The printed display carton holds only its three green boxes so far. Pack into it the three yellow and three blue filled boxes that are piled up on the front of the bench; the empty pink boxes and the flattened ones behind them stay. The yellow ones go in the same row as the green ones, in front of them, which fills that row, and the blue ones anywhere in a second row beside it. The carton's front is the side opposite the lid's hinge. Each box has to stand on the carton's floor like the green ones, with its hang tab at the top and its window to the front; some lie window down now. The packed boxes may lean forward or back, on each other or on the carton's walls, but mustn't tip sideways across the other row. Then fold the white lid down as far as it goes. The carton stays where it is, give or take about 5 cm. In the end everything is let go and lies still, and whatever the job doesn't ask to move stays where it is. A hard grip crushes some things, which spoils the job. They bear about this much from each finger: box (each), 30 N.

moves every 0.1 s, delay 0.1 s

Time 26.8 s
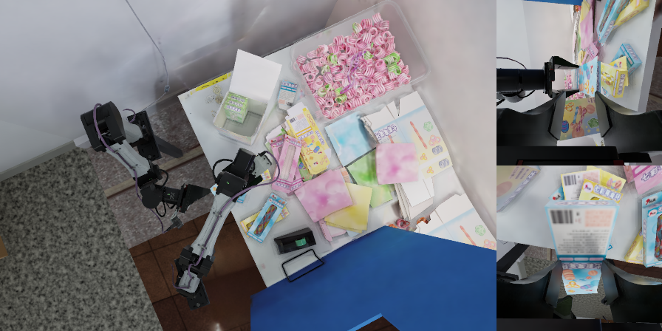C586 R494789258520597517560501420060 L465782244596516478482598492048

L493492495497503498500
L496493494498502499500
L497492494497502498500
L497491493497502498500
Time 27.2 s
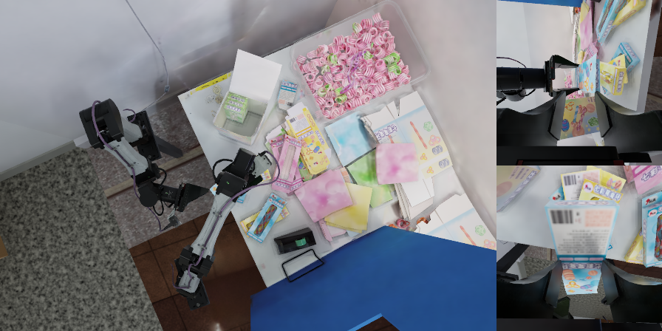C586 R494789258520597517560501420060 L464782244596517477481598493048

L497491493497502498500
L498491494497501498500
L500491496497501498500
L501493497497500498500
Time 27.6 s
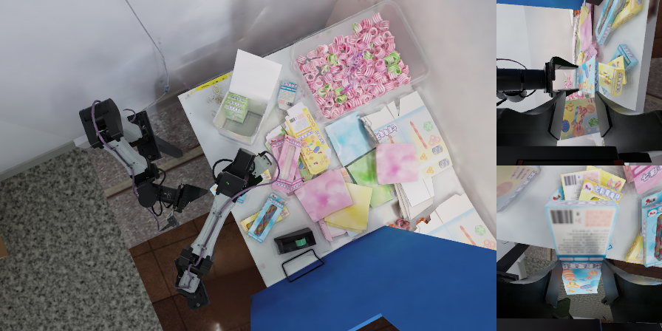C586 R494789258520596517560502420060 L463782243596516476481598493048

L501493498497500498500
L501494498
L501496499
L501497499
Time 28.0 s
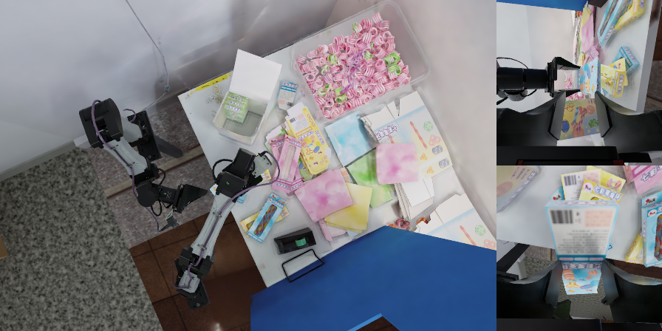C586 R494789258520596517560502420060 L463780243596515475482598490048

L501498499
hold
hold
hold
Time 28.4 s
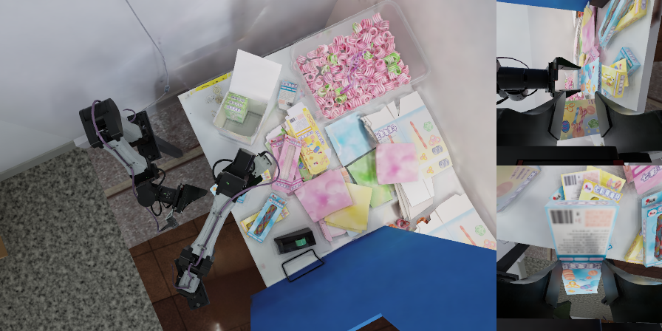C586 R494789258520596517560502420060 L463780243596514475483598490048

L510503497499498500487
L518507494498495499487
L525516491499494500491
L527524494501493501500
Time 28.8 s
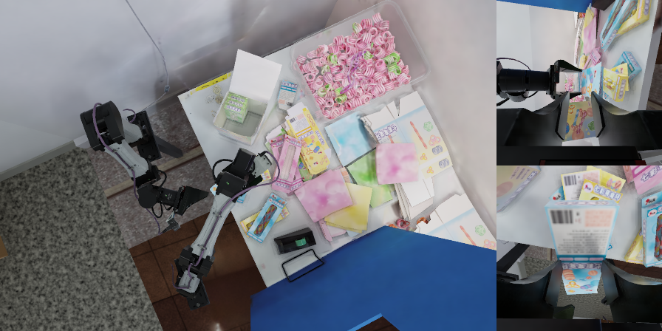C586 R494789258520596517560502420060 L465780240596513476484598488036

L522522498501494501500
L520515499500495500490
L518511500500495500490
L518512501501495501493
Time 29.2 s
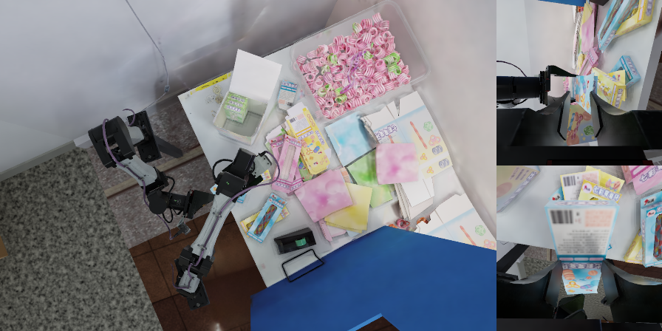C586 R494789258521596517560501420060 L472785238597513481485598487029

L516512501501495501500
L513512502501496501500
L512513503503496502489
L511515505504496503489
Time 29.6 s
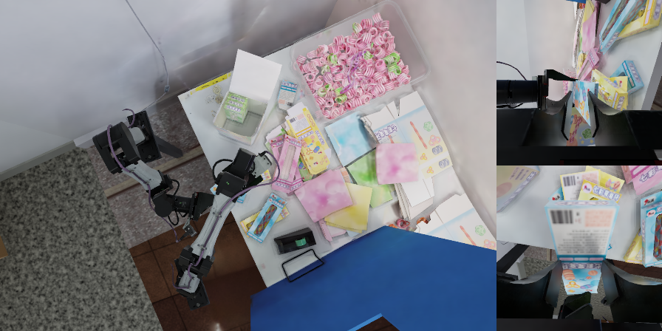C586 R494789258521596517560501420060 L476785237598512484486598485023

L511516505505496503493
L509518505506497504500
L507518505506497504493
L505516506505498504493
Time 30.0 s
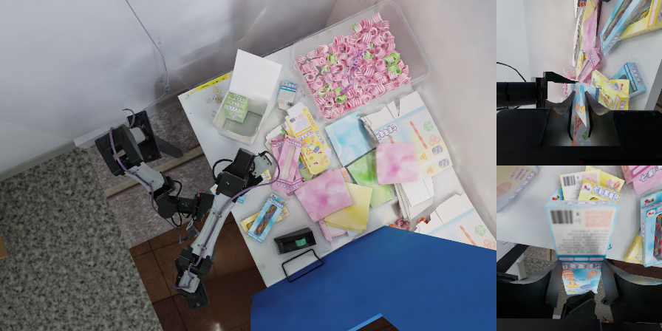C586 R494789258521596516560501420060 L478785237598512486486598485013

L504516506505498504500
L503517506506498504500
L503517506506498504500
L502515505505498503500
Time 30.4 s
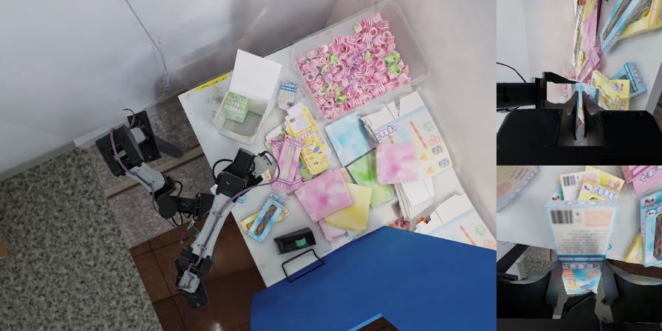C586 R494789258521596516560501420060 L479786237598513487486598486006

L501510504503499502500
L501508503502499502500
L500507503502499502500
L500507502
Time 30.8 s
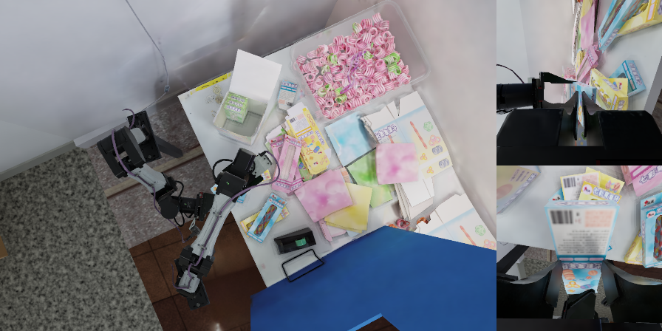C586 R494789258521596517560501420060 L479788238598514488485598487005

L499506502
L499506502501500501494
L499505502501500501494
L499502501
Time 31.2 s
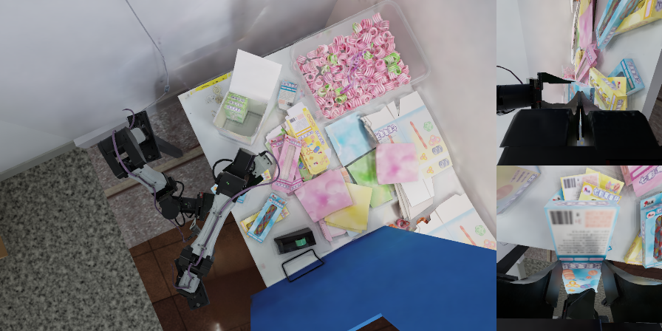C586 R494789258521596517560501420060 L479789238598515489484598489000

hold
hold
hold
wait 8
L500500501500500500540
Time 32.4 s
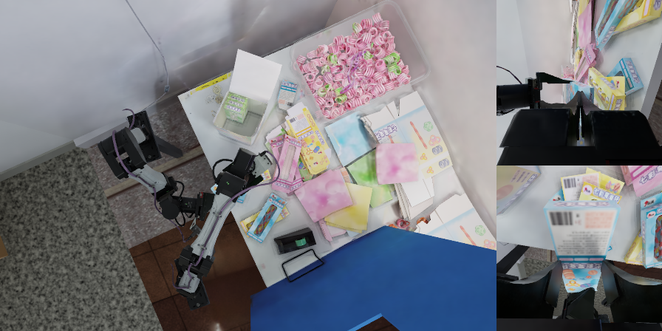C586 R494789258521596517559501420060 L479790238598515489484598489000

L500499500500500500540
L500500500500500500540
R503499501 L499501499501501501512
R503499502 L499501499501501501508
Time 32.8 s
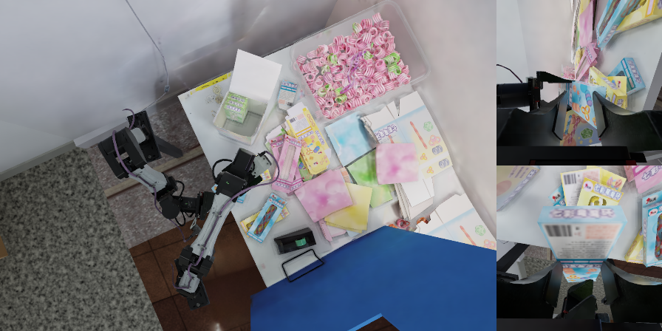C586 R493789257520597516560501420060 L479789239598514490484598488044

R503499502 L499501498
R503499502 L499501499
R503499503 L499501499
R503498503 L489499500501504501500
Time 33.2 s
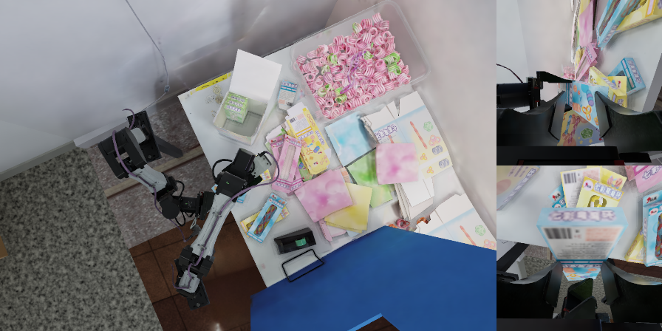C586 R493789257520597516560501420060 L479789239598515490484598488048

R503499502 L479497502500506500500
R503499502 L481498502500505500500
R502500501 L481497499500506500500
R502500501 L485492497498505499500
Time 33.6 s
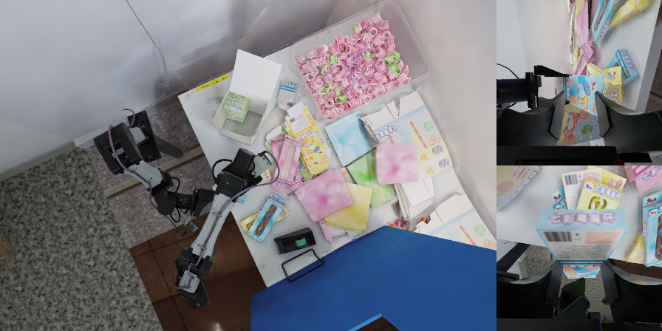C586 R493789258520597517560502420060 L475791241598517486482598492049

L484489499497506498500
L486487497496505497500
R501502499 L491485495495504496500
R501502499 L493482493494503496500
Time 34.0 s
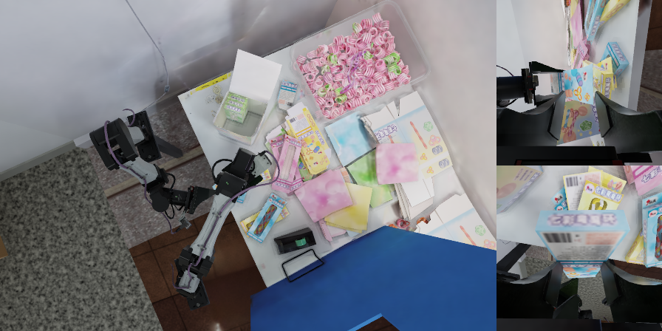C586 R493788258520596518560502420060 L469793243596521482479598496049

R501502499 L494480494493503496500
R501502499 L493480496493502496500
R501502499 L493481497494502496500
R501502499 L494482496494502496500
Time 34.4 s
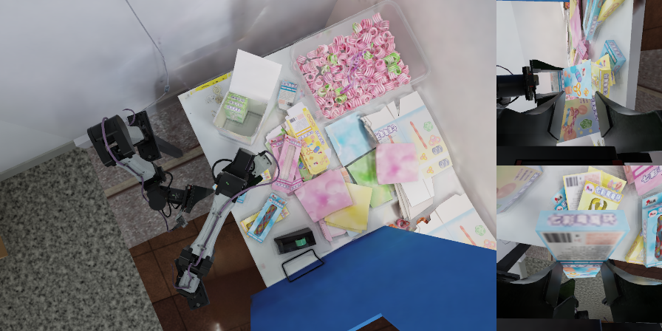C586 R493788258520596518560502420060 L467792244596521480478597497049

R500502499 L497482495494501495500
R500502499 L500482494493501495500
R500502499 L501482493493500495500
R500502499 L501481493493500495500
